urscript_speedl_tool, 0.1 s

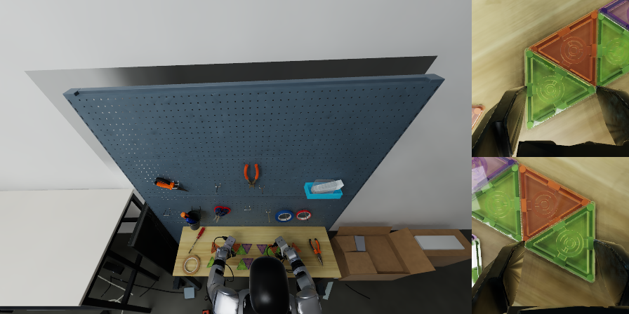R 228 1220 331, -25 91 32, 87 6 49, 59. L -75 1218 338, 26 92 31, 86 -7 -51, 59. Camera 1237, -3 73 69, 100 4 0

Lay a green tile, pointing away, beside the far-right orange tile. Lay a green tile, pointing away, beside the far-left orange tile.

speedl(in_tool([0.009, 0.011, -0.004, -0.01, 0.02, 0.00]), a=5) # right
rq_move(84) # right
speedl(in_tool([-0.002, 0.002, 0.005, 0.00, 0.00, 0.00]), a=5) # left
rq_move(85) # left
